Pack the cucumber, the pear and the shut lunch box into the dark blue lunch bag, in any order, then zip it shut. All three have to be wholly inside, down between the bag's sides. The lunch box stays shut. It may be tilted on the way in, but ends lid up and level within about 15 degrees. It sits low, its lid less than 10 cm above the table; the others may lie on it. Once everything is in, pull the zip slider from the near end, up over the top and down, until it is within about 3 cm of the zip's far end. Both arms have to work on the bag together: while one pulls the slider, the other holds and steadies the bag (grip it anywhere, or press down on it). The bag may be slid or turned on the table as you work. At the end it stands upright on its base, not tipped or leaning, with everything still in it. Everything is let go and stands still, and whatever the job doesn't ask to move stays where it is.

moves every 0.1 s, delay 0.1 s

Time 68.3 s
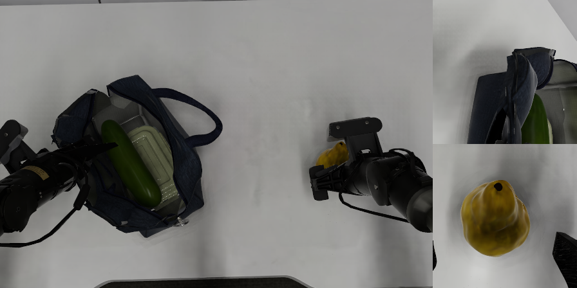C568 R552724322492594534598501522098 L446704322524576561569443544011

R500511505
R500509503
R500508503
R500509503
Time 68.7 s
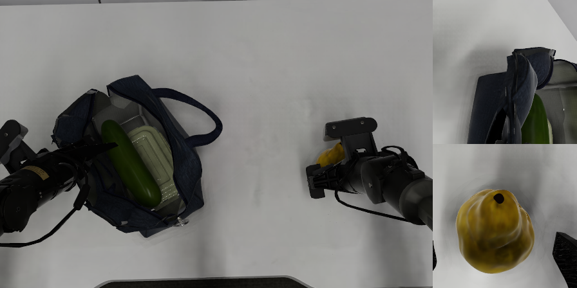C568 R551727324492593534598501522098 L446704322524576561569443544011

R500509503
R500509503
R500508503
R500506503
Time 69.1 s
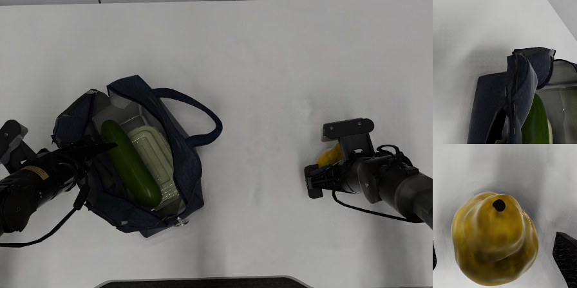C568 R551730325492594534598501522098 L446704322524576561569443544011

R500503502500500500460
R501501501500500500460
R501501500500500500460
R500501499500499500460
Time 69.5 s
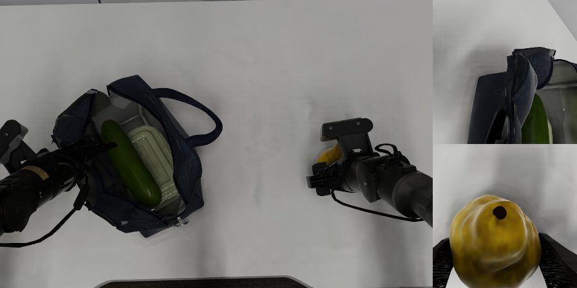C568 R551731326492594534598500522066 L446704322524576561569443544011

R500500499500500500460
R500500499500500500460
R500500499500500500460
hold
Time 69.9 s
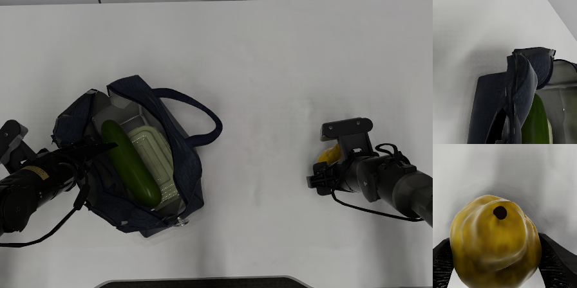C568 R551731326492593535597500522065 L446704322524576561569443544011

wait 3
R500483499503501501490
R499465499506501501490
R487450499508499502490
R476445498508496502490
R464445498507492502490
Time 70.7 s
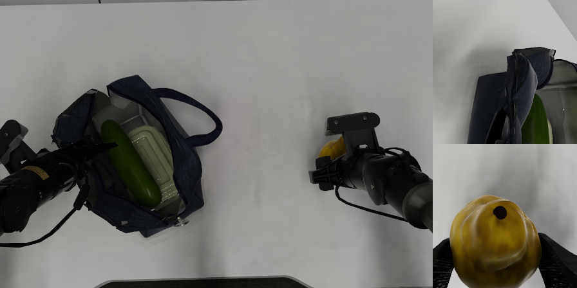C568 R547716326488590543597501524065 L446704322524576561569443544011

R457444499507490502490
R454444499507490502490
R453445499506490502490
R450448499505491501490
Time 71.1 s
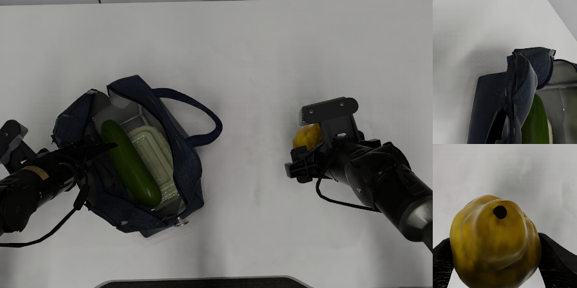C568 R531699326480586548594502535065 L446704322524576561569443544011

R447451499503491501490
R451462499502493500490
R455474499500494499490
R459483499499495497490
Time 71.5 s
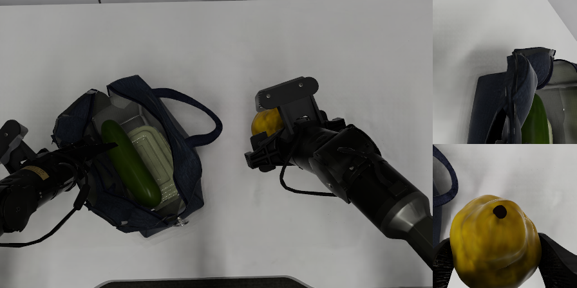C568 R516687325475584548591503542065 L446704322524576561569443544011

R472489500499496497490
R471491500499497497490
R467491501499497498490
R460490501499497498490
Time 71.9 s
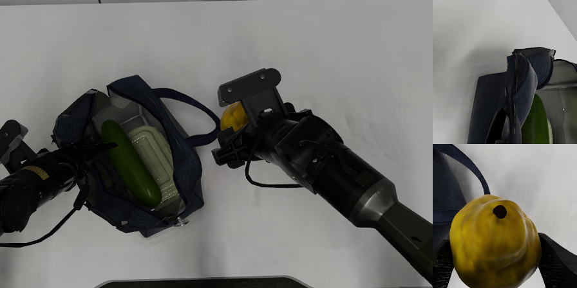C568 R505684325475585546589502546065 L446704322524576561569443544011

R470492501499497498490
R470494499499498497490
R466496498499498497490
R460496498499498497490
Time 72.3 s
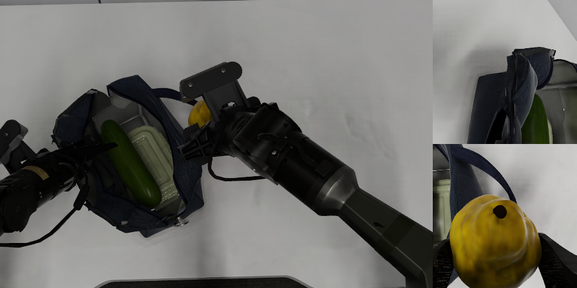C568 R494683325474586544587501549065 L446704322524576561569443544011

R471497497499499497490
R474504493497500497490
R473511488495500496490
R468516485494500496490
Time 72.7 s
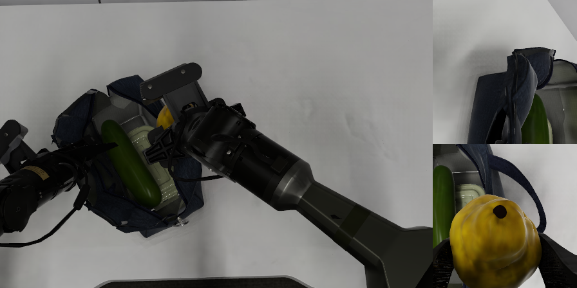C568 R483684323476588541587500550065 L446704322524576561569443544011

R476513487495500496490
R482520489495501496490
R486527491494501496490
R488527493494501496490
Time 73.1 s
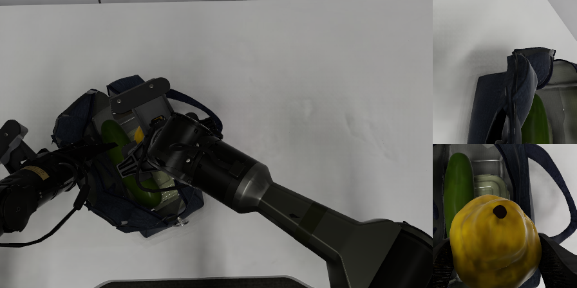C568 R476691320480591536586499550065 L446704322524576561569443544011

R495531497494501496490
R500535499493500496490
R503536504496500497490
R504535509499500498490
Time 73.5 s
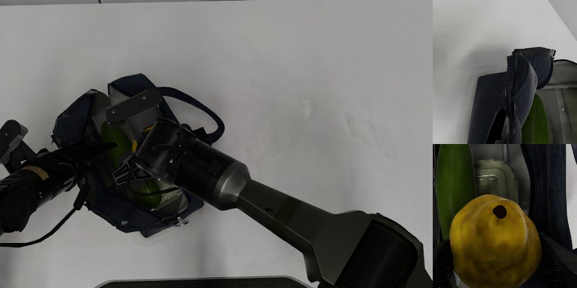C568 R474702319484594530587499550065 L446704322524576561569443544011

R501530517503500498490
R498524523505500498490
R491515530506500498490
R484511533506499498490
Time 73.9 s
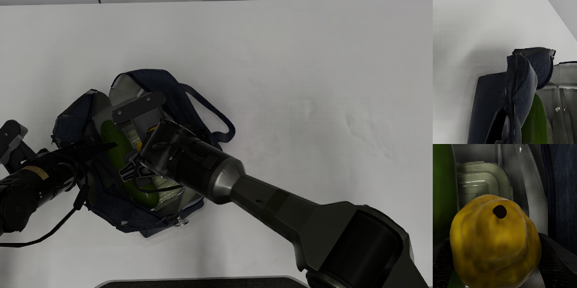C568 R474710326485593533587496550065 L446704322524576561569443544011

R480506535506499499490
R480502534506499500490
R486500521504499500490
R487501519
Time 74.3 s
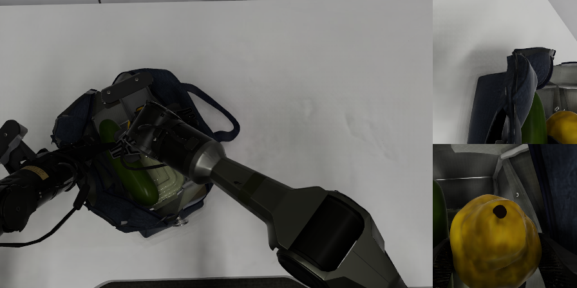C568 R468712337484591539587494549065 L446704322524576561569443544011

R487502518501499500490
R489502515
R490504511
R490505509
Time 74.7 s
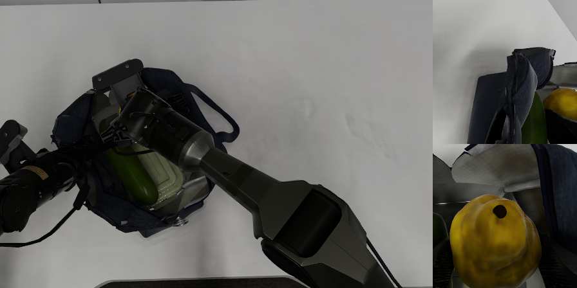C568 R464713343484590540587493549065 L446704322524576561569443544011

R490505508499499501490
R492505505
R493506504
R493507503
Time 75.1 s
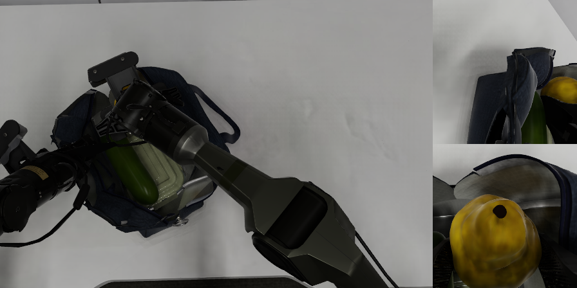C568 R461713346482590541587495549065 L446704322524576561569443544011

R493509502
R495510502498498499490
R496510501
R497510501
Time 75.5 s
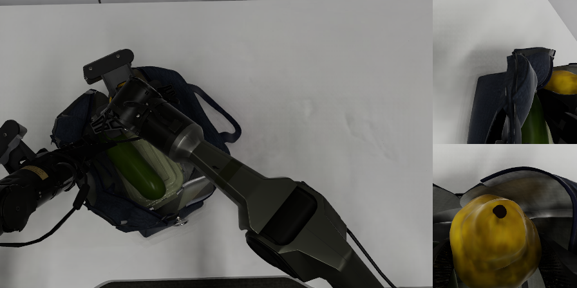C568 R460714347482590540587496550065 L445704322524576561569443544011

R498509501
R498509500
R498509500
R498509500
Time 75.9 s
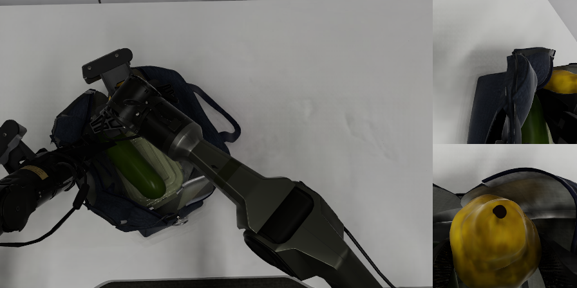C568 R460714347482590539587496550065 L445704322524576561569443544011

R498509500
R499509500
R499508500
R499508500
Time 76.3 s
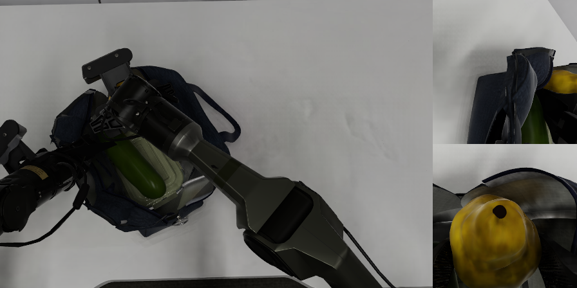C568 R460714347482590539587496550065 L445704322524576561569443544011

R499508500
R499508500
R499507500
R499508500
R499507500
R499507500
R499508500
R499507500
R499506499
R500506498
R500505498
R501504497
R501503496500500500514
R502503495500500500513
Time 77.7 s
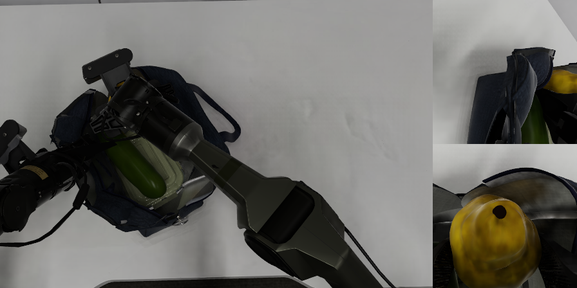C568 R460714347481590539586496550066 L445704322524576561569443544011

R502500494499500500513
R504501492497501499505
R506493490497501499500 L496500502
R506486491 L495500502
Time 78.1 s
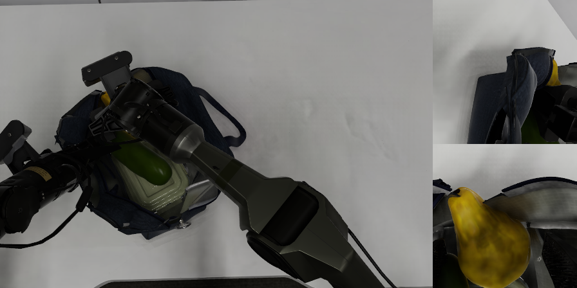C568 R459714346479590539586498551079 L447704322525576560570443542011

R507479489 L495500502
R507474488498501500500 L495500502
R506476490 L496500502
R505481493 L497500502
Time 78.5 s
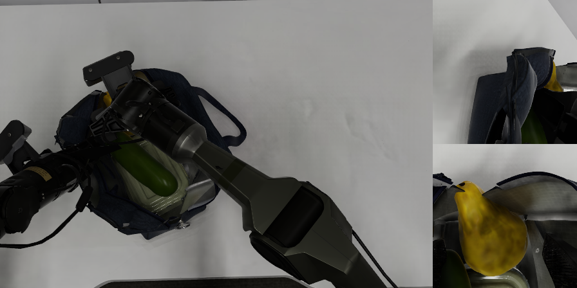C568 R460711344479590538587499550079 L447704322525576560570443542011

R504485495 L497500501
R504485496 L498500501
R503486496
R503486496
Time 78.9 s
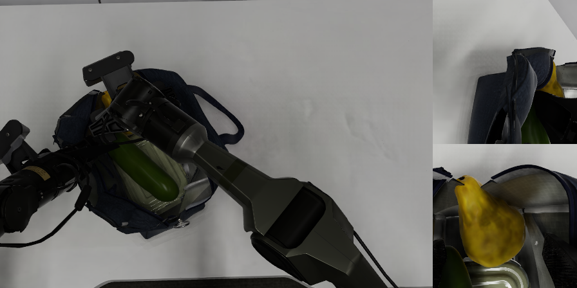C568 R460711343479591537587499550079 L446704322525576560570443543011

R503488497
R502491499
R501496500
hold
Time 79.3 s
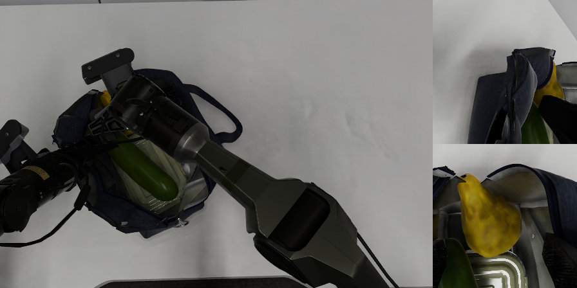C568 R461708342479591537587499550079 L446704322524576561570443543011

hold
hold
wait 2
R499501502500500500483
R498503503500500500483
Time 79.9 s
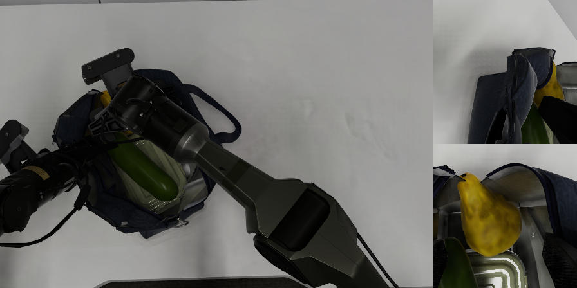C568 R460707342479590537587499550072 L446704322524576561570443543011

R497505504500500500478
R496508505500500500486
R497510505500500500479
R497511505499499499486
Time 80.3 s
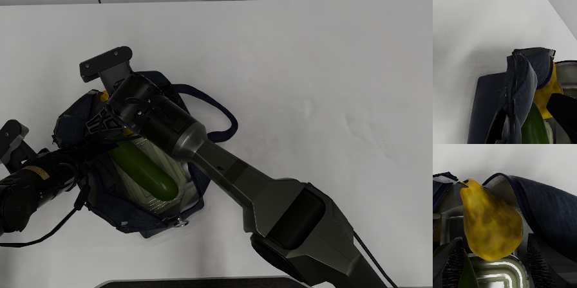C568 R459708343479590538587500550043 L446704322524576561570443543011

R498511505499499499481
R499512505499499499487
R500513503499500500491
R500513502
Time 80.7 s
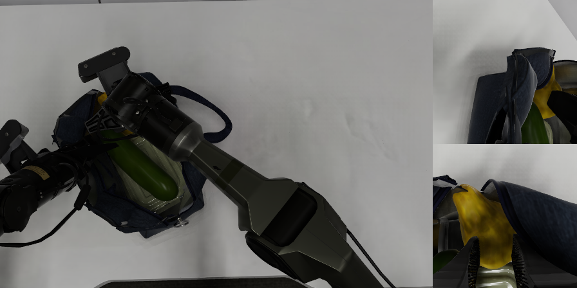C568 R459710345479590538587499550023 L446704322524576561570443543011

R500513501
R500514500
R500514500
R500512501
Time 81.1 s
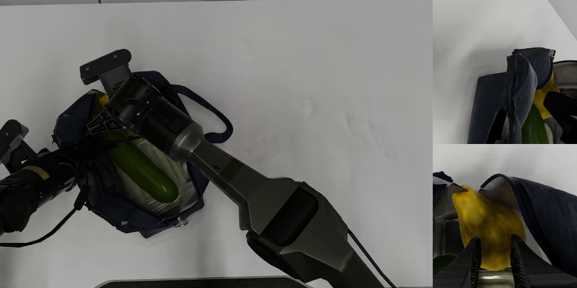C568 R459713344479590537586499551022 L446704322524576561570443543011

R500508501
R499504502
R500504502
R500504502
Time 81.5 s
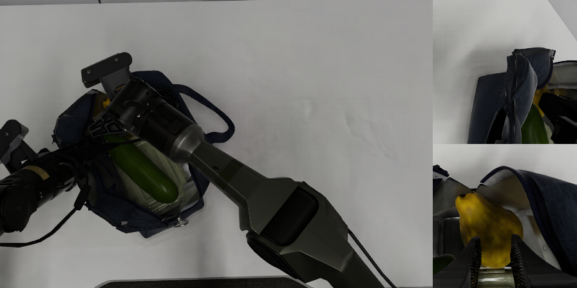C568 R459714344479591537586499551022 L446704322524576561570443543011

R500504501
R500504501
R500503501
hold
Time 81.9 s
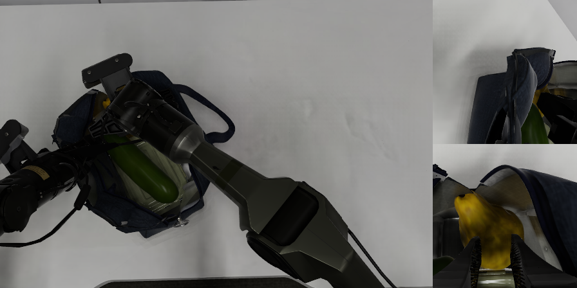C568 R459715344479590537586499550022 L446704322524576561570443543011

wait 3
R500502500500500501492
R501504501499500502492
R502506501499500502491
R502504501499500503495
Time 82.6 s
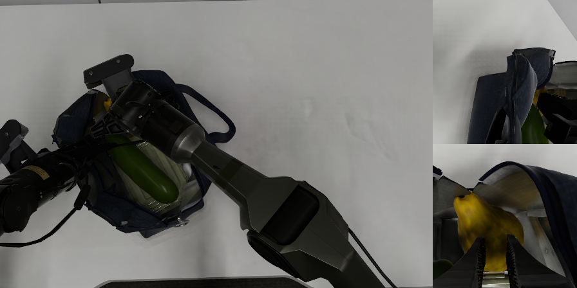C568 R459717345478590536587501550012 L446704322524576561570443543011

R506493497500499500493
R509484493501499497495
R518483483500499495500
R525484475500500494500
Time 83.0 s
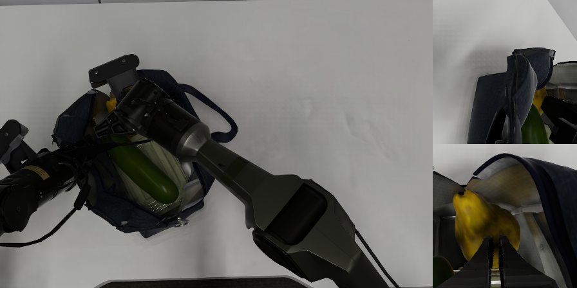C568 R462715343478591536587501550002 L446704322524576561570443543011

R530489469499500494496
R528493466499499495500
R518494475500498496500
R516496474499499497500
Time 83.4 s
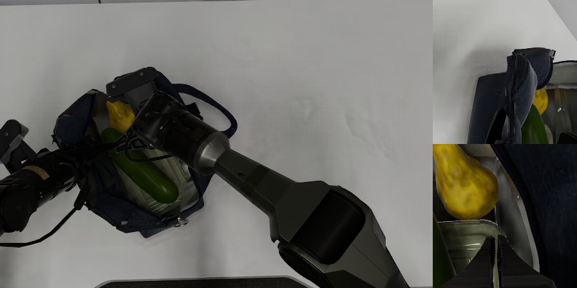C568 R472713334484593533587497549000 L446704322524576561570443543011

R518497471498499497500
R522498465497499497500
R520498466497499497500
R515497474498499498500
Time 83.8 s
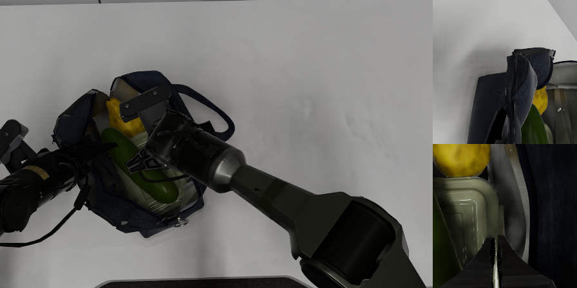C568 R479712325487595530587496549000 L446704322524576561570443543011

R503499480497499500500
R494502482496499501500
R492502486496499501500
R489502489496499502500
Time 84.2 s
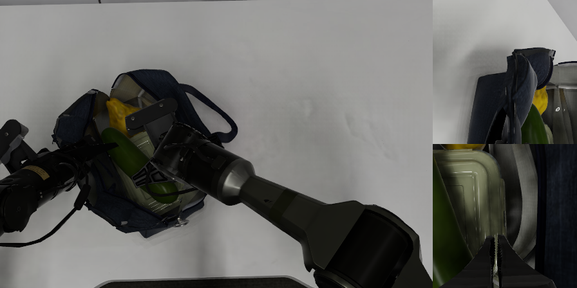C568 R478712320486595526587499549000 L446704322524576561570443543011

R488501492497499501500
R488501494498499501500
R492501495
R493501495498499500500
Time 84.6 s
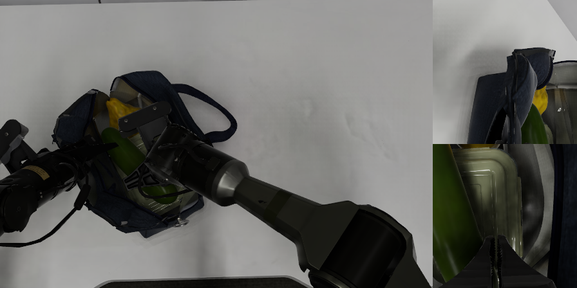C568 R475713319484595525587502549000 L446704322524576561570443543011

R492500495
R490500495498499501500
R490500495
R492501494
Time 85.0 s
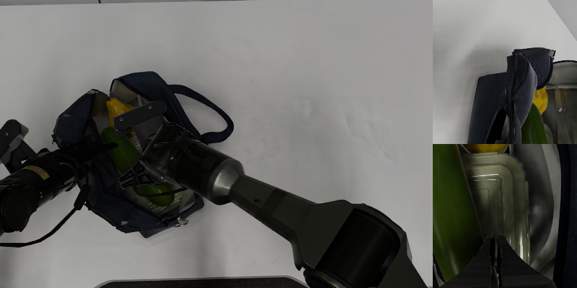C568 R473712319482595524587504548000 L446704322524576561570443543011

R495502494
R497502494
R498502494
R498502495
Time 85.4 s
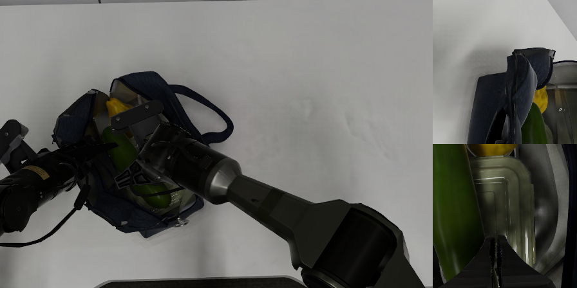C568 R472712319482595524587504549000 L446704322524576561570443543011

R498502495
R499501495
R500500497
hold
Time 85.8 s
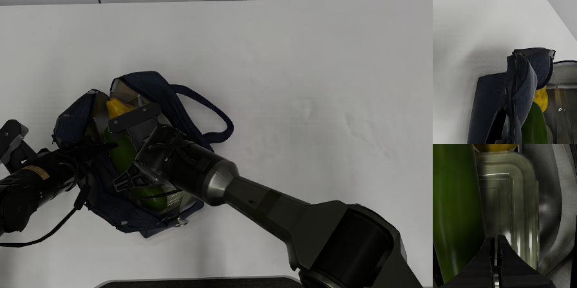C568 R472713318483596523587504549000 L446704322524576561570443543011

hold
hold
R503481500503500500500
R506461501506500500500
R509445502509501501500
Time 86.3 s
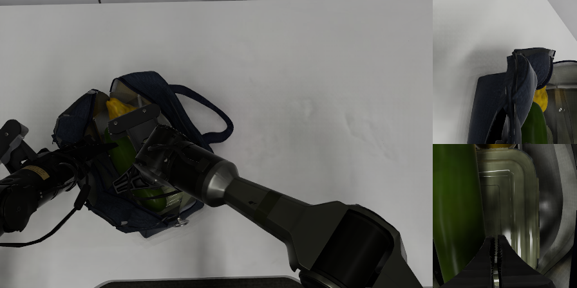C568 R473710317484596523587503549000 L446704322524576561570443543011

R511435505512501502500
R511449506516497502514
R511464506518492502513
R510477507520488502523
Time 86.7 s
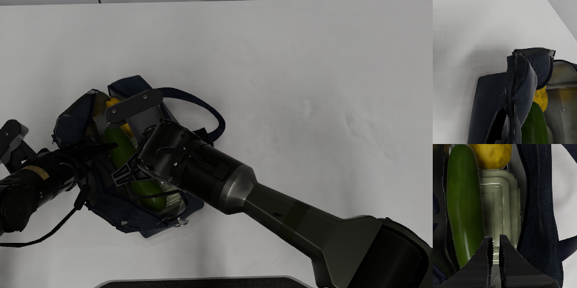C568 R476693318480591536585498552012 L446704322524576561570443543011

R509482508521485502515
R505486508516489502508
R501489506510493502500
R499493504505496501500
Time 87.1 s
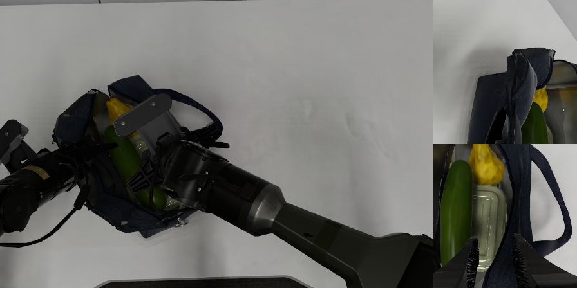C568 R478690319474584547580492560026 L446704322524576561570443543011

R500495502503498501500
R500495502503498500500
R500495502503498500500
R500496502
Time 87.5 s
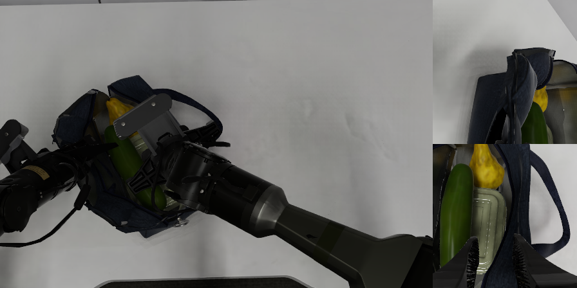C568 R478689320473584548579491561026 L446704322524576561570443543011

R500497501
hold
hold
hold
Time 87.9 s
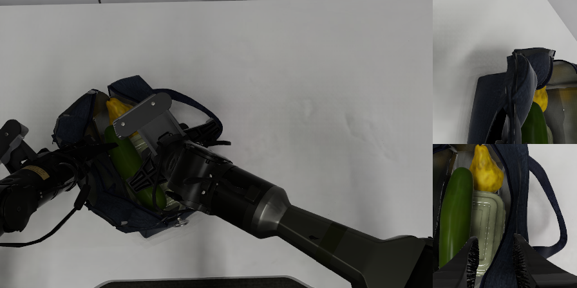C568 R478689320473583549578490561026 L446704322524576561570443543011

hold
R504496502506495501515 L503498501496502502491
R508493503512490501515 L506497502493503504491
R511491505516486502516 L507496503491503507491
R511490506517484502509 L508497501490502510491
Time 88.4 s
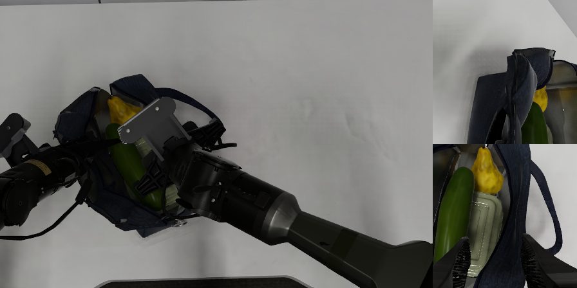C568 R480687319467578553572484567045 L447702324523578558574447542011

R514492507517483501505 L508499500490500513491
R517495507518483500500 L507500498490499515491
R519498507517483500500 L507502498490499517491
R520500507517483500500 L507500500490499519491
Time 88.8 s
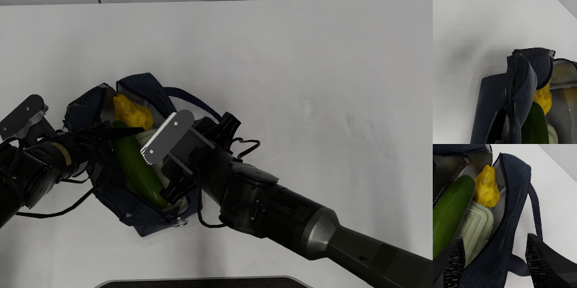C568 R486686321453565560556470577049 L450701325510587549582465545011

R521500507516482500500 L508499501489498520491
R522501506516482500500 L507499502489497521491
R524501505515481500500 L505500501492497515517
R525501505514481501500 L503500500495497509517
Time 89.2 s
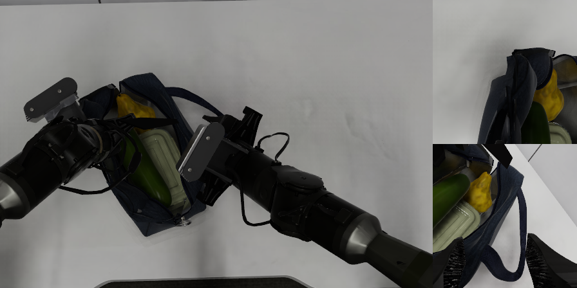C568 R493687323442556559542458581049 L454700327495591541587484547014

R525501504513481501500 L501500499497498505539
R525502504512481501500 L498505496495498506527
R525502503510481501500 L498506496494498507531
R526503503509481502500 L499508495494498507519
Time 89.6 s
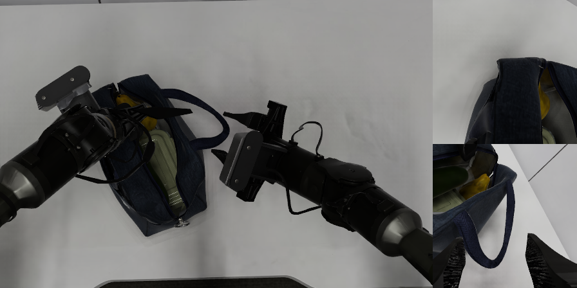C568 R502687325429547553525447581049 L457697330495590543587482547060

R521507502506479503500 L501507495494498507523
R515513502503478503500 L502506495494498507515
R506517501500477503500 L501499493495498506513
R500516502499477503500 L500493491495498506506
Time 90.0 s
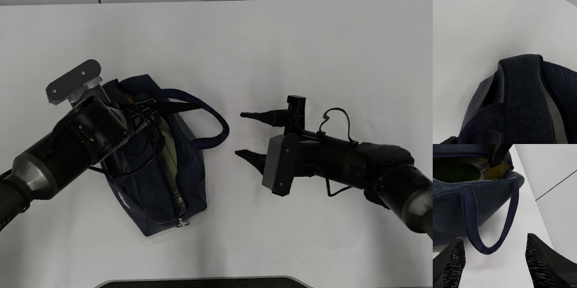C568 R508690325417542536506443582049 L460696331493590543587484547086

R496516502498477504500 L498484487495498506500
R495517503497477505500 L498479484495498506500
R497511503498485504500 L497475476497499503500
R499506503498493503500 L498472469500500501500
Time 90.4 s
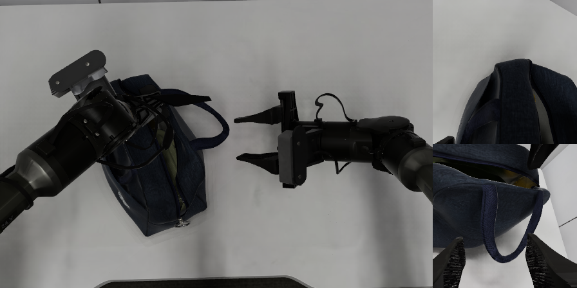C568 R506695325409539512487445582049 L462687330492590543587485547088

R501502503 L497481472500500500500
R501501505 L497493466501499502500
R502501505 L495504462502497504500
R502501506 L495507461503496505500
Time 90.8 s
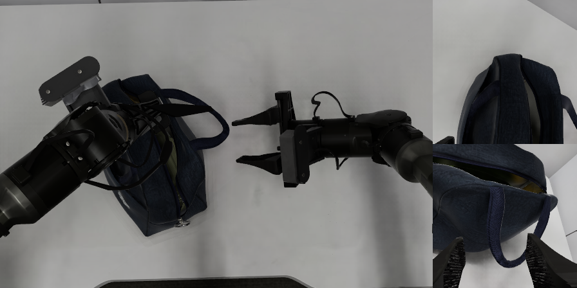C568 R506696325408539510486445582049 L465680321496588548587479544088

R501501505 L492507473501496505500
R501500503 L491506478501497504500
L490507479501498504500
L491507478501498504500
